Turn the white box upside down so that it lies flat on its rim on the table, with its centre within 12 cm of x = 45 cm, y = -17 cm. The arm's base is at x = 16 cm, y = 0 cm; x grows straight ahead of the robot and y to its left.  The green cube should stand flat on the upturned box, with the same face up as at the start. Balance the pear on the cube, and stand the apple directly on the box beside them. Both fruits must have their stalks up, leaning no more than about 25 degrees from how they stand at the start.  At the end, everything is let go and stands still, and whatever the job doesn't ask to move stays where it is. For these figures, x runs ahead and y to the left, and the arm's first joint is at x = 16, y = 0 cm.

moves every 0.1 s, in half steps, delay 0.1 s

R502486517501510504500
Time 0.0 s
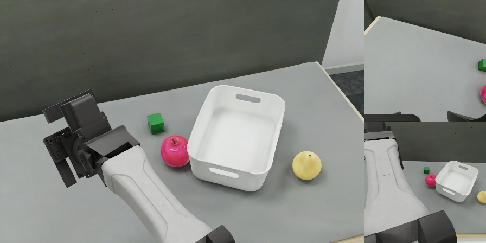C547 R449689393460568561583498556074

R503470533502518511500
R513468567496538518500
R526480592487558522500
R545506619478576526500
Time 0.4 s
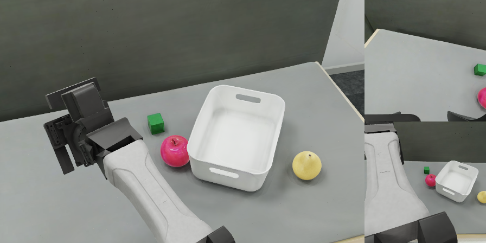C547 R449681399461563567587503549074

R557520628472586531500
R573524631474592535500
R583524632475596537500
R594530626479598538500
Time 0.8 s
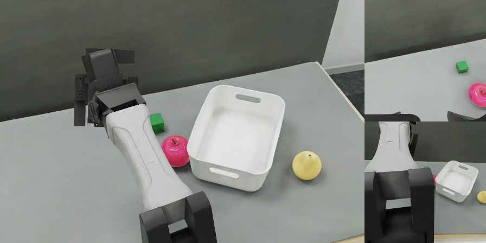C547 R457679421479564574597522509074

R603538624478598540500
R619552617480598541500
R632558614482598541500
R646568605487600540500
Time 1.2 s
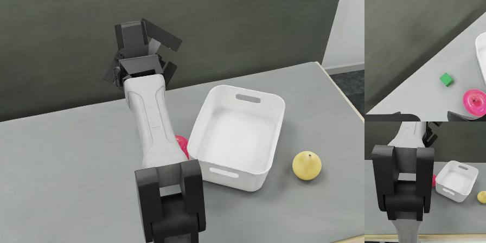C547 R473679443501564577584542465074

R654570599489600540500
R664578589493600539500
R674580581497598540500
R688590566501598539500
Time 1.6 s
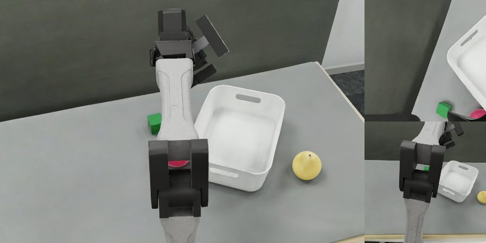C547 R498683462524565573548558433074

R697594555504598538500
R688606539504592536500
R676612530503586531500
R633620518499566524500
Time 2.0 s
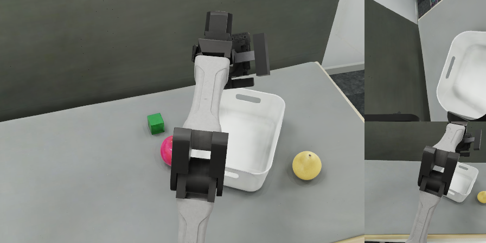C547 R529691473543565562502568427074

R597620514496550519500
R552608504489532512500
R523588505490518508500
R508566502489510504500
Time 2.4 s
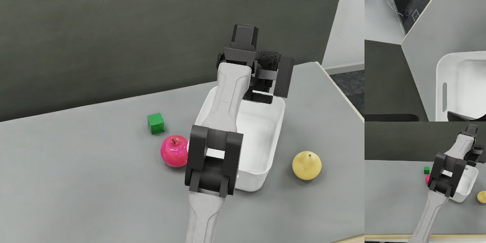C547 R545703475551568552479569430074

R506556499491508502500
R506552499489506502500
R505554497489506502500
R505554497489506502500
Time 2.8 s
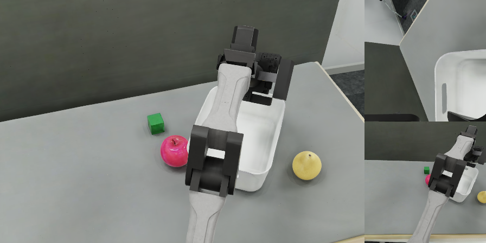C547 R545703476551568552477569431074

R505556495487506501500
R505556495487506501500
R503554495487504501500
R501540494489502502500
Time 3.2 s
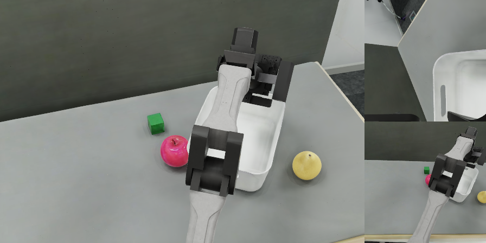C547 R546707476552569550476568431074

R497518493494502501500
R497500495
R497494497
R496494499
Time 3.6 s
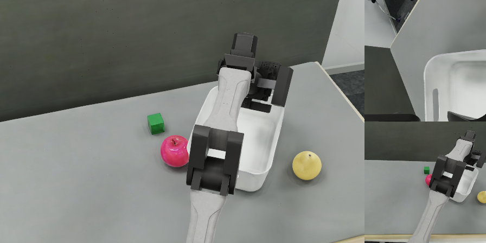C547 R546711476552571546475565429074

R496494501
R498494502
R498494502
hold
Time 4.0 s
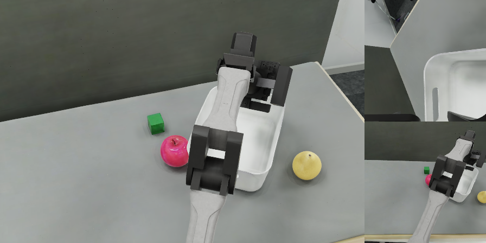C547 R546711475553571546475565428074

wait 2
R501502504
R501506506
R500516516502498500500
R501532523
R500544527502498500500
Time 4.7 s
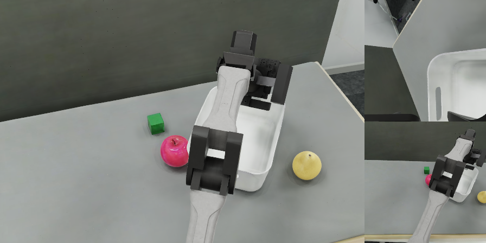C547 R546709476553571547475566429074

R500546527
R501538525
R502528527
R506520528506498499500
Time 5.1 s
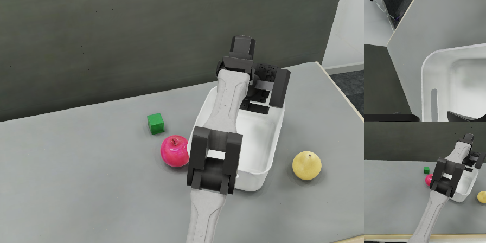C547 R546716478552572546475564428074

R506512528509498498500
R504512526507498497500
R505514524507498497500
R507518524506498499500
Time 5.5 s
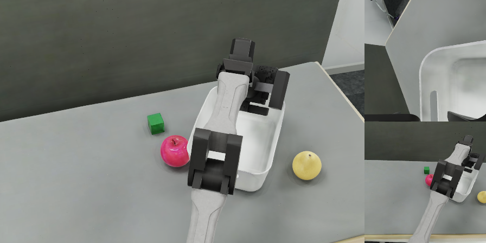C547 R546719480552572546475565428074

R505522522
R505516522
R504512517
R503506513
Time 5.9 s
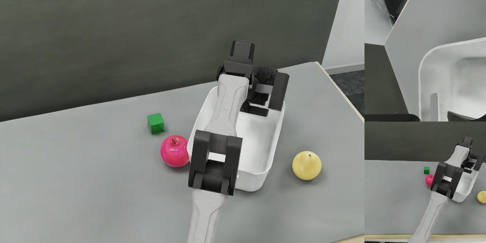C547 R547721482552571547475565428074

R503504513
R503504513
R502506511
R501510506
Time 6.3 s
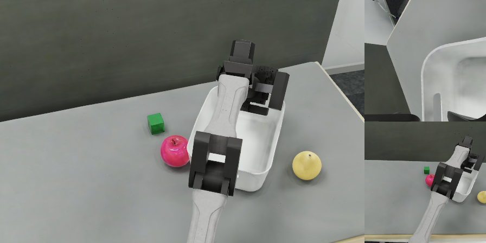C547 R547720483553570548475566429074

R501512504
R501512504
R501512504
R501512504
R500512502
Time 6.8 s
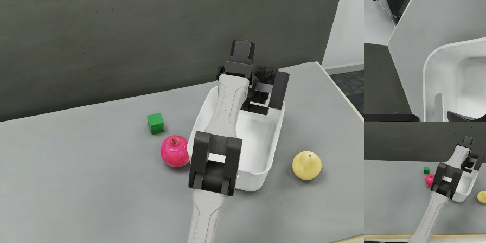C547 R547720483553570548475567430074

R500512500
R500508500
hold
R502494500
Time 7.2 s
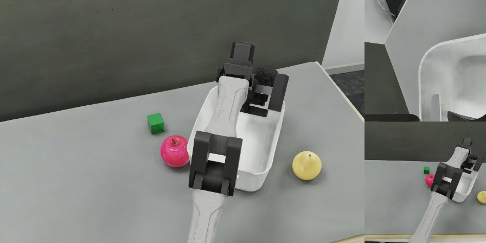C547 R547723484552571548475566429074

R502492500
R500492500
R500492500
R500492500
R502492500
R500492500
R500492500
R500492500
R500492500
R500492500
R500492500
R502494500
R502494500
R500492500502500498460
R500492500502500498460
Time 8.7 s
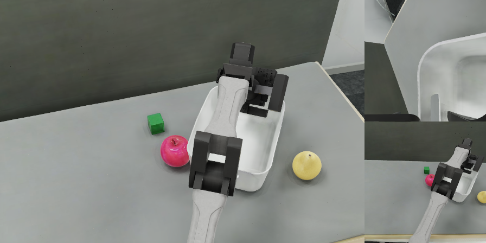C547 R547723484552571548476566429068

R500494500502500498460
R502480502504502499462
R502484500504502499466
R503486503504504501466
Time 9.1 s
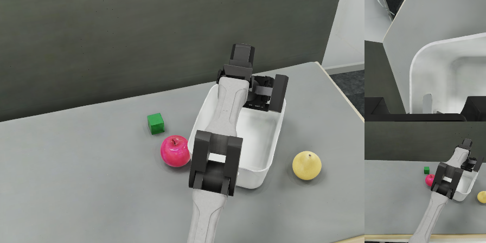C547 R547724483551571548477565428035

R503488503504504501466
R504440499511504498490
R507398497517502496490
R509364490524502495490
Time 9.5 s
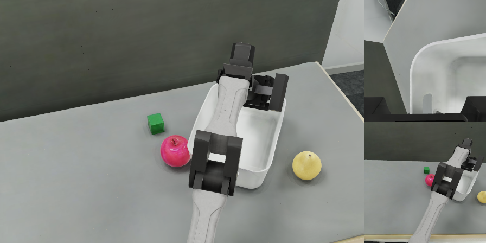C547 R547723483551571548477565428034

R510340484528502494469
R510322476532500493472
R514314473537498492476
R517318463539498492483
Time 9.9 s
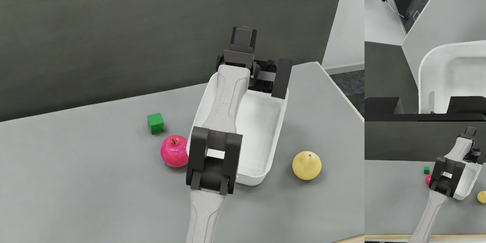C547 R546705479553567553478570432018

R515318452539496492490
R508316448539494490491
R500314447542492487492
R493314451542492485494
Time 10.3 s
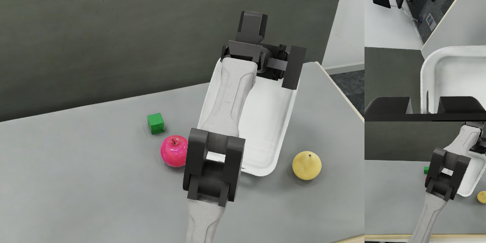C547 R548679470555556562479581445005

R488316452542492485500
R484310455544490486500
R475310447542490485500
R455334453538486486500
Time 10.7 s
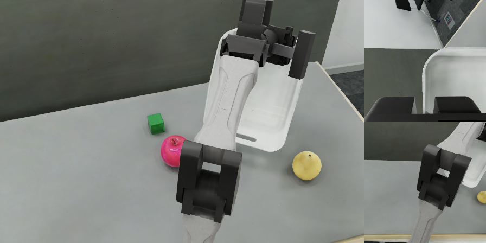C547 R547656462556542571484590459002

R439354463536482488499
R406382481533472491499
R380404495532464493499
R349426506532454495499
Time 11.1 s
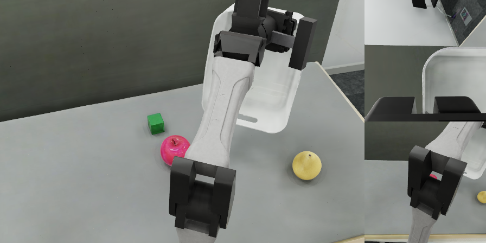C547 R541639456554531578489595471002

R332434509534448495499
R330430498538448496499
R335418487542450497499
R338408471546450498499
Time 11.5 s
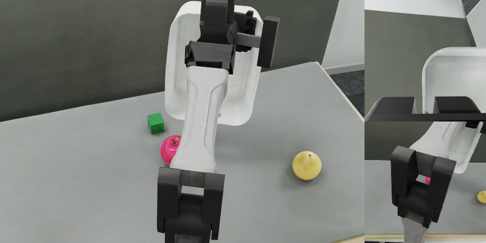C547 R516640457533527590494596473002

R341400460549450501499
R344402448549450501499
R347408441549450503499
R352416431546450504499
